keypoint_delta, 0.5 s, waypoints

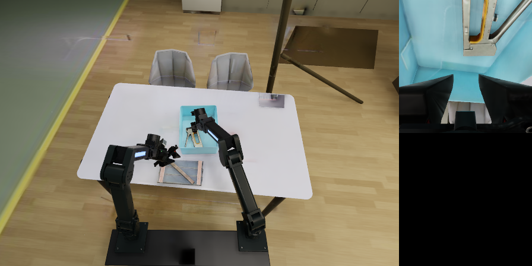R -2 1081 747, -14 84 52, -97 0 -25, 32. L -123 1026 503, 61 76 21, -72 64 -26, 42. Camera 1216, 0 84 54, 100 0 0

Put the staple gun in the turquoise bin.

done
